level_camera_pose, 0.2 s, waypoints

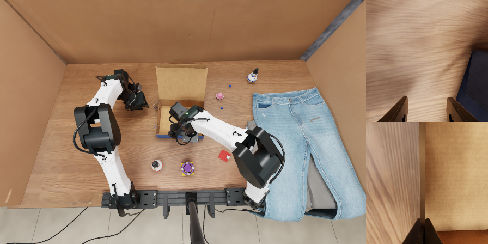R 24 762 228, 0 100 4, 5 -4 100, 2. L -209 773 385, 37 93 4, 92 -38 13, 34. Camera 826, -1 93 36, 100 1 0
R506691307500600504505496600002 L448693346537593504592462513034

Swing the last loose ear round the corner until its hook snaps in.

R505691307499600504499496600000 L451692353548588502587452505034
